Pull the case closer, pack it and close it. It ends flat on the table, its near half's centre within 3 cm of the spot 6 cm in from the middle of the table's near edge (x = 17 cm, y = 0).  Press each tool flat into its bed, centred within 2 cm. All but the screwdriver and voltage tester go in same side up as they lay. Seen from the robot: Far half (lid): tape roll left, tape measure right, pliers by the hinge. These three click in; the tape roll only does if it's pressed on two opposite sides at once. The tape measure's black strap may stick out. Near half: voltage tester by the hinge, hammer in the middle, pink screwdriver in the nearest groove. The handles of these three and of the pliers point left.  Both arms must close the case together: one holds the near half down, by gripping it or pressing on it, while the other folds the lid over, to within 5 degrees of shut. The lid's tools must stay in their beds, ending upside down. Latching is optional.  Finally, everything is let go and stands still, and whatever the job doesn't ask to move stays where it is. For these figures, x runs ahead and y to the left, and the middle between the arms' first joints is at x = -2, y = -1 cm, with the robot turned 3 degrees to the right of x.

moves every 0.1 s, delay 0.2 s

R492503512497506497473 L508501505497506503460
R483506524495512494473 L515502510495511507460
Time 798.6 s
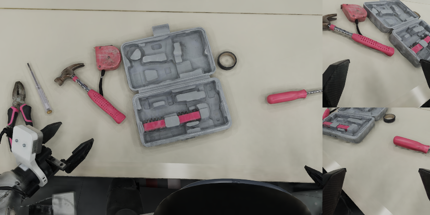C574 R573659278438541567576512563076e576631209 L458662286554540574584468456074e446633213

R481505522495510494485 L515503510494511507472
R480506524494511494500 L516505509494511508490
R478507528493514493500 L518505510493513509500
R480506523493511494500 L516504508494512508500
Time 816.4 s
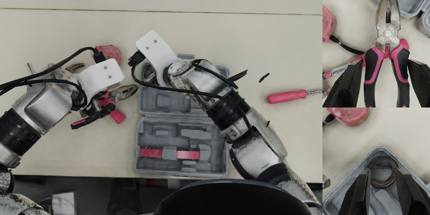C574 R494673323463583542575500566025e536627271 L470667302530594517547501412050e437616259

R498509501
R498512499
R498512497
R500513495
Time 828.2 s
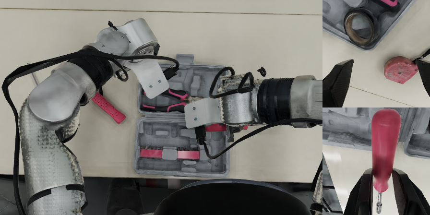C574 R533668290518598495493507600019e551595278 L483670322492598517414502448072e463608281

R463502473496503500490 L480503508506511504500
R474500481497503500490 L485503505504508503500
R475501481497503501490 L484503505504508503500
R471502479497503501490 L483504507505509504500
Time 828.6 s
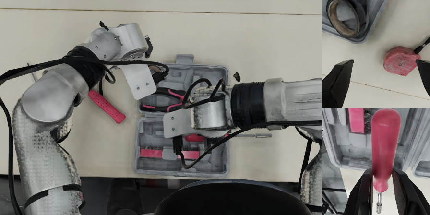C574 R522669284519598493497507600019e542599279 L478670325492596525408502461072e461608280

R465503474496503501490e468503495 L480504508506510504500
R475500480497503501490e474496495 L483503505505507503500
R480501483497503500490 L484503504504506503500
R482503483496502500490 L487504503503505502500
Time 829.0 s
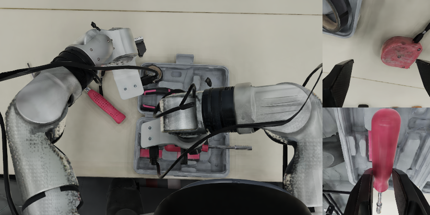C574 R512669279518598491501509600019e534601278 L474671328493594533404502472072e459607279

R482502484497501500490 L487505502503505502500
R485500487 L486504502502503502500
R487500487 L488504501502502502500
R489500488497500501490 L489504500501502502500
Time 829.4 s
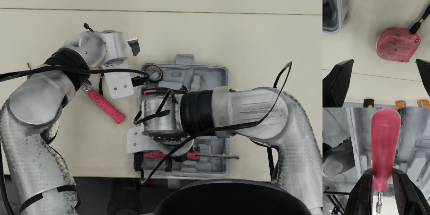C574 R507670276518598490503510599019e529601277 L472671329494593537402502480072e458607279

R490500489e490498496 L490504500
R490500489e490498496 L490504500501501501500
R491501489497500500490 L489504500
R492502489 L489504500501501501500
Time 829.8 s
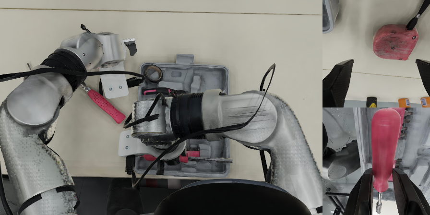C574 R504670275517598490503510599019e526601276 L471671330495592539402502483072e457606279

R494501491 L490503499
R497501492 L491503499
R499500494 L493503498
R499500494 L494504498
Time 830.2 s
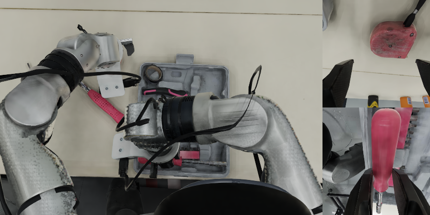C574 R502670273517598488504511599019e524601275 L470671330496591540401502485072e456606278

R499500494 L494504498
R499500494 L494502499
R499500495 L496501500
R499500496 L497501500
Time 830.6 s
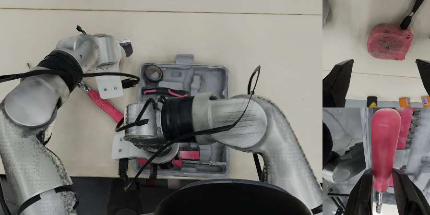C574 R502670273517598488504511599019e524601275 L469672330495592540401502484072e456607278

R499500497
R500500498
hold
hold
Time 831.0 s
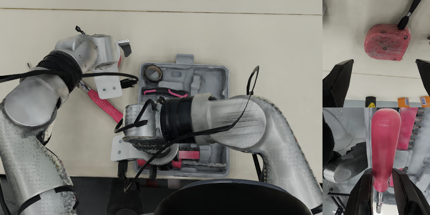C574 R502670272517598487504512599019e524601275 L468672330495592540401502484072e456607278

hold
hold
R499507500500499500490 L498506502500499500500
R499513499500497500490 L495512505
R499515501501497500490 L496517504
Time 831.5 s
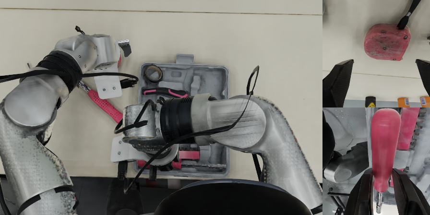C574 R502671271517598486503513599019e524602275 L468673330495592540401502483072e457608278

R500513503 L498517502
R500508503501499500514 L499514501
R500504503501500500510 L499510501
R500501502501500500507 L499505501500500501460
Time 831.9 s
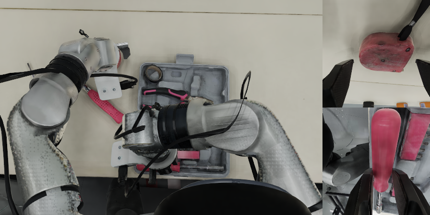C574 R501675271517598487500513599025e523604274 L467679331495592540402502482072e460611279

L500502500500500501460
R505491501501502505500 L501501500500500501460
R509482501501504511500 L501501499500500501460
R513484497500506517472 L501489497500498500460
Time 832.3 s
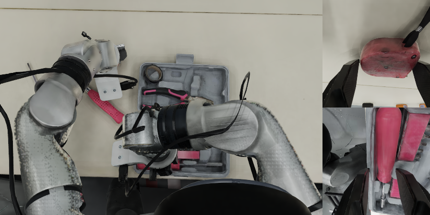C574 R503673273514598489502511599029e529604276 L467680332494591540402502482058e460612279

R512491493501506520472 L502477496499496500490
R512496493502506521486 L505477492500489499490
R511496494503506522500 L511485490501483498490
R511497497504506522500 L510493487501479498490
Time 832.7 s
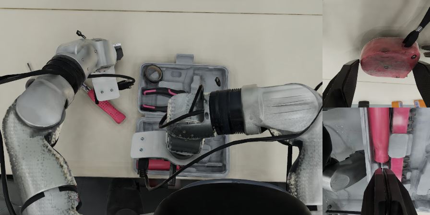C574 R510671272492599490511511599000e548604278 L465674329488591539404499473058e457610278

R510496499505506523500 L509496486501478498490
R509496500506505523500 L507497487501477498490
R509496500507504523500 L507498487501477498490
R510496501508504523500 L506508490501482498490
